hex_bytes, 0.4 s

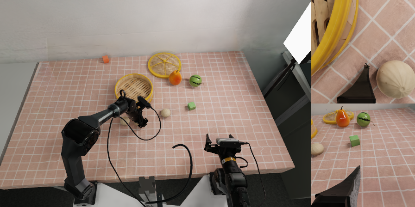R 279 802 317, 0 40 92, 100 4 -2, 100. L -98 890 453, 16 98 14, 68 0 -73, 73. Camera 912, -1 85 53, 100 1 0

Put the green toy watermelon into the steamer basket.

8467EF8B07EC53F7D80007CE7E467081C8327C9458
